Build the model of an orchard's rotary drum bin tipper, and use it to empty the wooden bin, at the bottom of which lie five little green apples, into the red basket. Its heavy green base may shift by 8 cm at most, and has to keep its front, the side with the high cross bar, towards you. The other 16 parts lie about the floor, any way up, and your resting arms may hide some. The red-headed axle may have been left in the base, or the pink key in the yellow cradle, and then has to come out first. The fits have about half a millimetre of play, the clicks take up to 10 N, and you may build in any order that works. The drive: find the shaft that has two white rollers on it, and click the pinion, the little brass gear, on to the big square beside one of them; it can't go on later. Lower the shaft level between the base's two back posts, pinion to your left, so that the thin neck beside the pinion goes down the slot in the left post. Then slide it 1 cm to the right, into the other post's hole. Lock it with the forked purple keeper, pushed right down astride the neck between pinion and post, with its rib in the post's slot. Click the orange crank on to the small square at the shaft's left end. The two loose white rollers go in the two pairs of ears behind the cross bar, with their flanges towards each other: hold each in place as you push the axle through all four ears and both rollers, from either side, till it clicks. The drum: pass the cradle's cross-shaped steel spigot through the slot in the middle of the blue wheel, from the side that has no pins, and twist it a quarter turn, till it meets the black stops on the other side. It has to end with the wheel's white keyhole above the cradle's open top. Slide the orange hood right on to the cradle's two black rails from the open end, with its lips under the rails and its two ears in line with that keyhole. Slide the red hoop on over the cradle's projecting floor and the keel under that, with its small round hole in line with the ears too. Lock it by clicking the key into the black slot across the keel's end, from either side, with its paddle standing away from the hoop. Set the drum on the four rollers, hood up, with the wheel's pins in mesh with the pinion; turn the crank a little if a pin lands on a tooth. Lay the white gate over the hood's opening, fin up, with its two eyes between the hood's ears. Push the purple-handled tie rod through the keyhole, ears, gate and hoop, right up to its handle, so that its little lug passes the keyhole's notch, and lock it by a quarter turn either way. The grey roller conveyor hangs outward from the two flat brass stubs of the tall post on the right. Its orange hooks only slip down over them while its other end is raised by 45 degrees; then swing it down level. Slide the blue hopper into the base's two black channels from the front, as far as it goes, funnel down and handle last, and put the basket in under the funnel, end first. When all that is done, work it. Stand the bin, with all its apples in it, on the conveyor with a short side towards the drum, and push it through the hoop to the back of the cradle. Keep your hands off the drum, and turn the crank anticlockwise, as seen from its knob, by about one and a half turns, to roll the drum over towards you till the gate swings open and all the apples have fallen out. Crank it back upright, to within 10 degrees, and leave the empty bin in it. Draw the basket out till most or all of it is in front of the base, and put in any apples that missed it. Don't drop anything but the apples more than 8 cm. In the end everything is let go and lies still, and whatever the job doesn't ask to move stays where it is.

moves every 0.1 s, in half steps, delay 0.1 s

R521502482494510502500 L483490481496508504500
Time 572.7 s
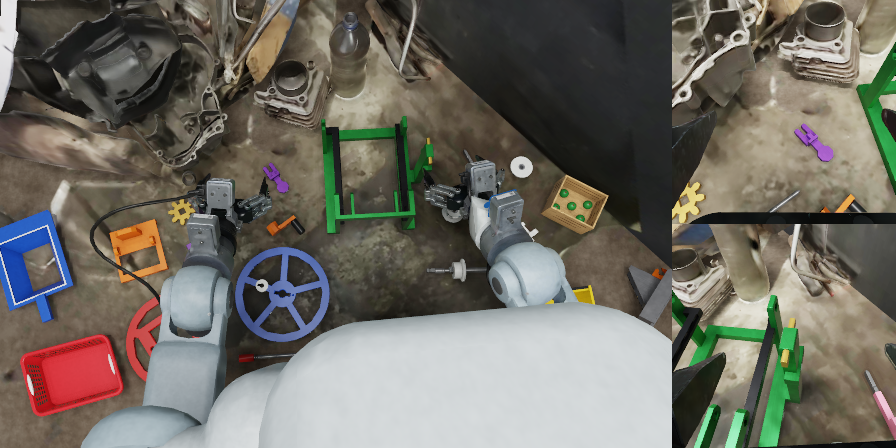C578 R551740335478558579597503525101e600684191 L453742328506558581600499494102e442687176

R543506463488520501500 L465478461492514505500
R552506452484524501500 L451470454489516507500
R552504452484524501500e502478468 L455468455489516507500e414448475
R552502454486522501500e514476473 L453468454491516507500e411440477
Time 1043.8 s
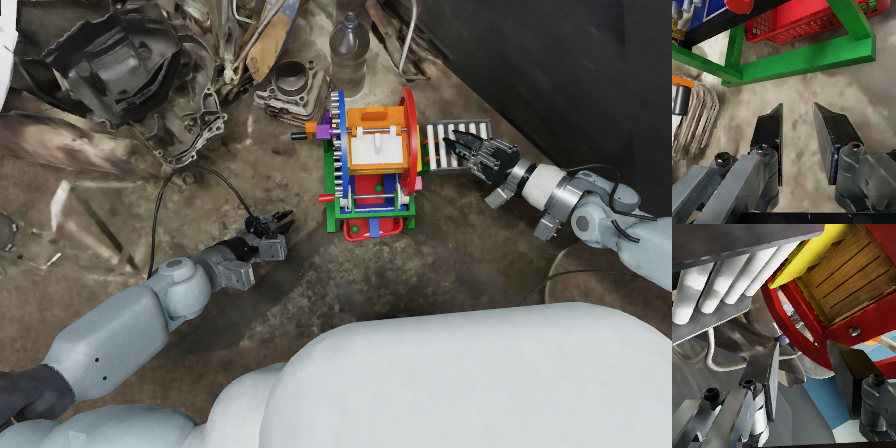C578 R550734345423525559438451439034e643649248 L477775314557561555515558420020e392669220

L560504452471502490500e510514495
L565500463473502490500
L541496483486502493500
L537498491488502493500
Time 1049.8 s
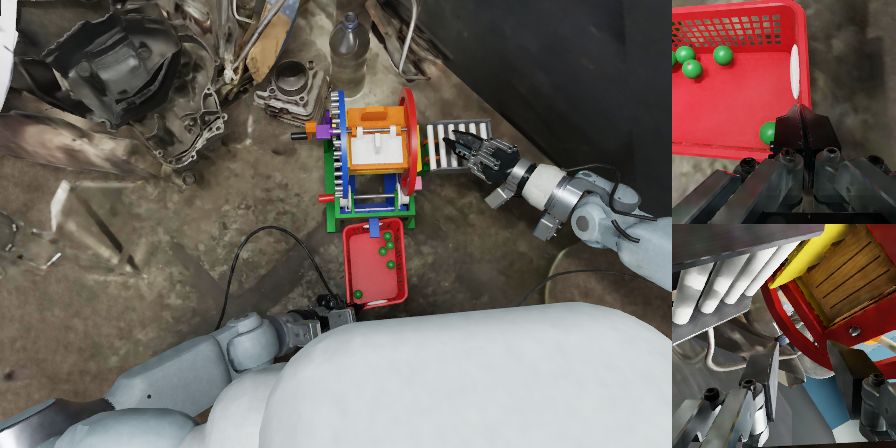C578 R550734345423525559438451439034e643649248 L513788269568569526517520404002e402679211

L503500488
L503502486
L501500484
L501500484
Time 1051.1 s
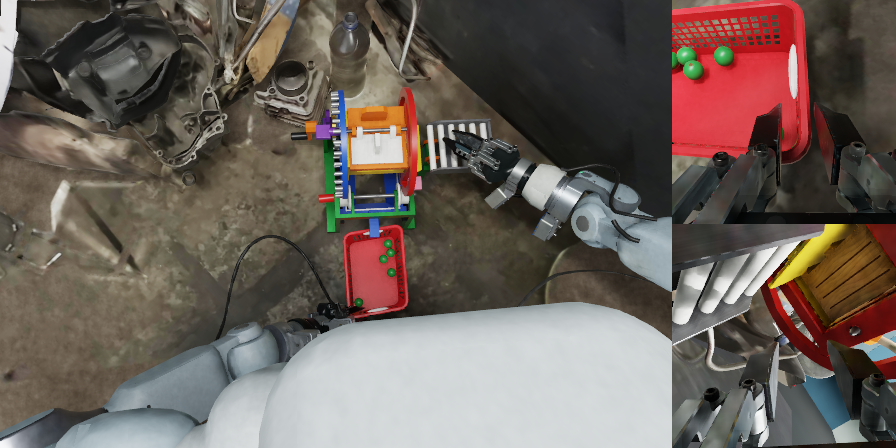C578 R550734345423525559438451439034e643649248 L514788265568569526517520404021e402678209

L465464487
L450458496498492500500
L447458506496486500500
L443466518494480500500
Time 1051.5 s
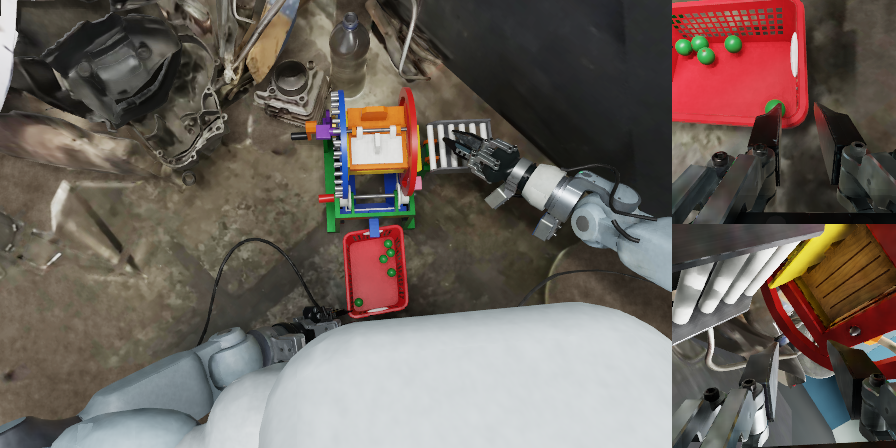C578 R550734345423525559438451439034e643649248 L507783263567569527519519404022e397672207

L442472528494474500500
L446476528496474502500
L454480523496480502500
L465482517496484500500
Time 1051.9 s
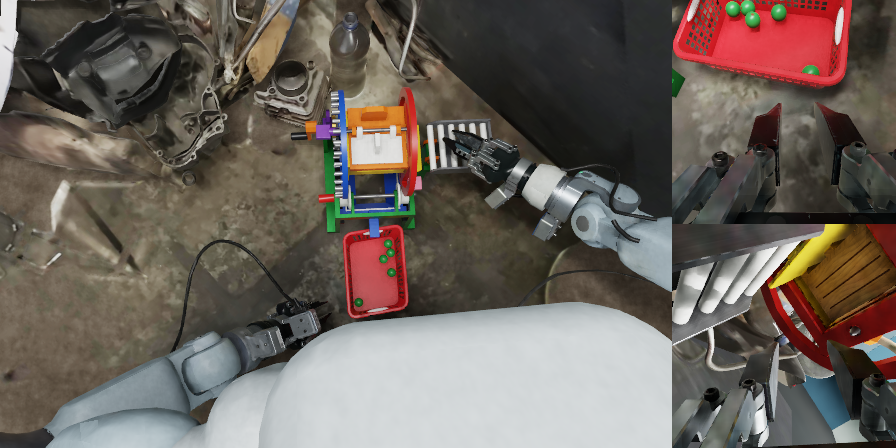C578 R550734345423525559438451439034e643649248 L494777268561571535536514408022e391664204

L479490514498490500500
L485492509498492500500
L481492511498490500500
L479492510498492500500
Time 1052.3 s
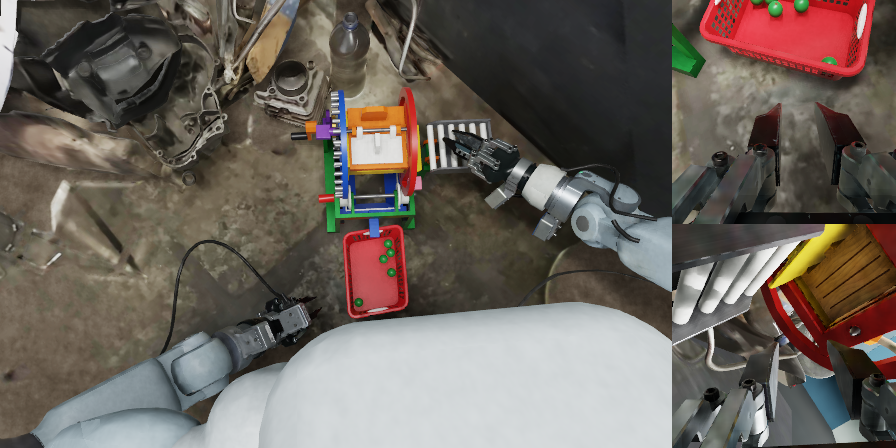C578 R550734345423525559438451439034e643649248 L489775270558572538544512411022e389661203

L485494509498494500500
L487494509498494500500
L487494509498494502500
L485494509498494502500
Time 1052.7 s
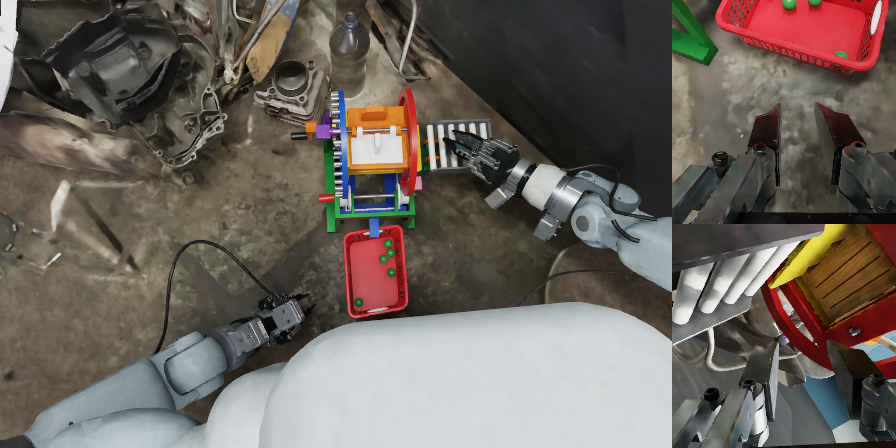C578 R550734345423525559438451439034e643649248 L485774271556573540548511413022e388659202

L487492509500492500500
L492496505
hold
L500498504
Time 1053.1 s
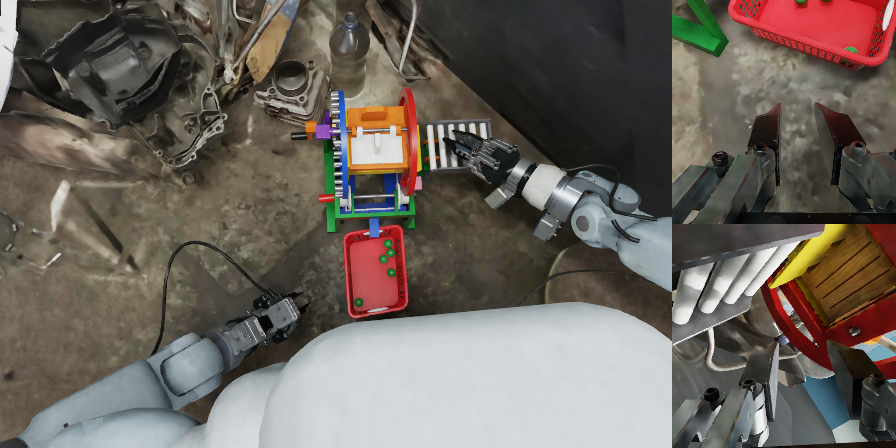C578 R550734345423525559438451439034e643649248 L483774272554573541551511414022e387658202

L500498504
hold
hold
hold
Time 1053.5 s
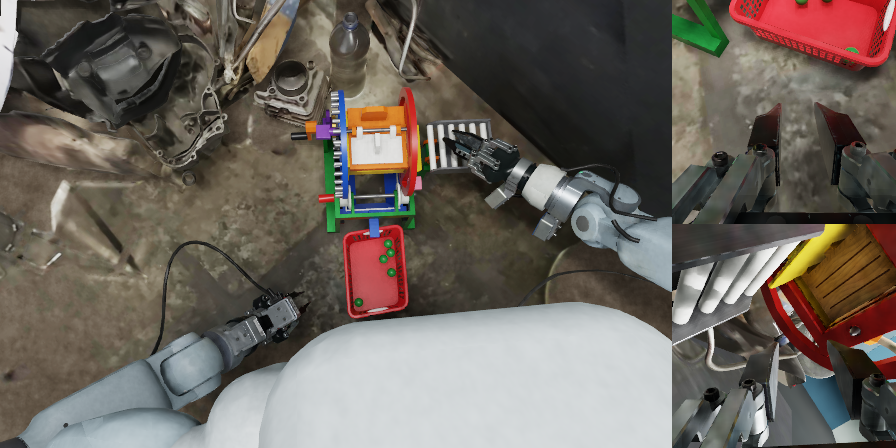C578 R550734345423525559438451439034e643649248 L483774272554573541551511415022e387658202

hold
hold
hold
hold
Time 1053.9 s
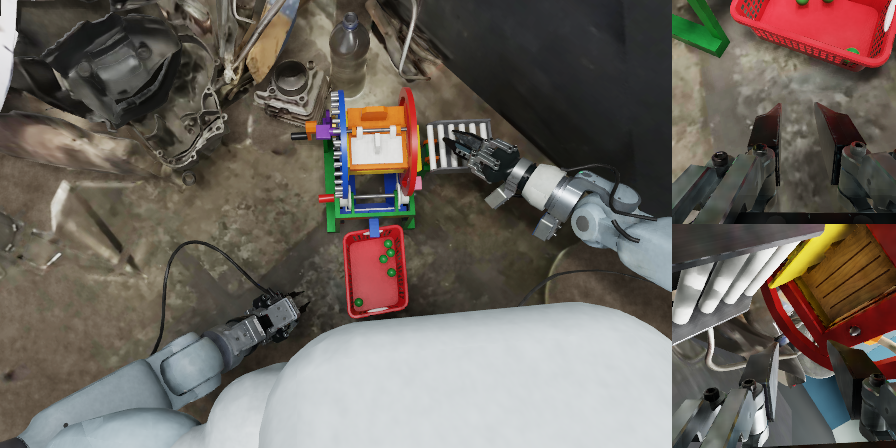C578 R550734345423525559438451439034e643649248 L483774272554573542551511415022e387658202

hold
hold
hold
hold
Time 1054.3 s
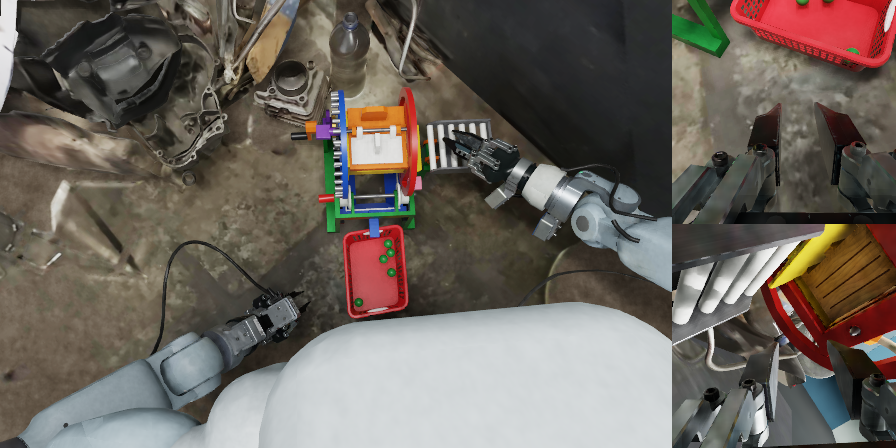C578 R550734345423525559438451439034e643649248 L483774273554573542551511415022e387658202

done
